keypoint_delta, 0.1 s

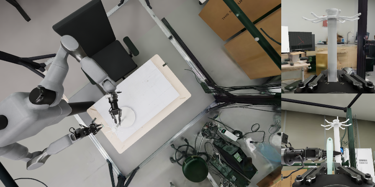R -310 793 -224, 86 -36 36, 39 0 -92, 12. L -173 751 -207, 22 0 -98, -98 -1 -22, 19. Camera 1073, -1 100 4, 100 1 0

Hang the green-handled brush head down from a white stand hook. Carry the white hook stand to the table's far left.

R504476492501486481491486504 L493502495510498502474497493
